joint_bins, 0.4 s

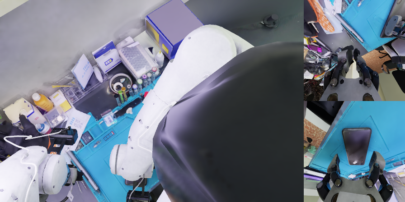R joints -160 103 142 -100 -14 -23 47, 225 70 38, -1 0 -100, 67 74 0, 95. L joints -60 -67 77 -122 -39 0 -31, 314 235 145, 0 -1 -100, -67 -74 0, 0. Camera 159 64 906, 24 -19 -95, -63 -78 0

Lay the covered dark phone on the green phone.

129 126 127 130 127 125 126 202 128 128 128 128 128 128 128 0
